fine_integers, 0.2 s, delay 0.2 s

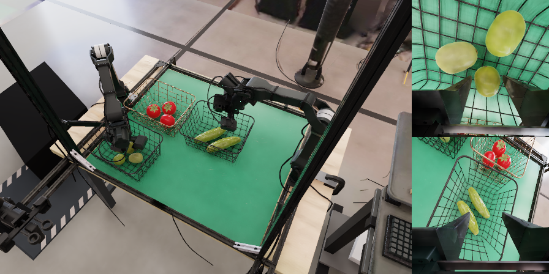R 28 -81 193, 3 47 -88, 91 36 23, 60. L -209 262 30, 2 1 -100, -22 98 1, 58. Camera -688 -381 1093, 52 28 -81, 47 -88 0
2837,-8052,19348,-15352,-23876,-6289,5962,-20879,26249,3014,-3420,31047,166,5781

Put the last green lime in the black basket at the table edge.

2851,-8047,19358,-15356,-23885,-6292,6062,-20961,26195,9078,-4428,31350,-300,6030
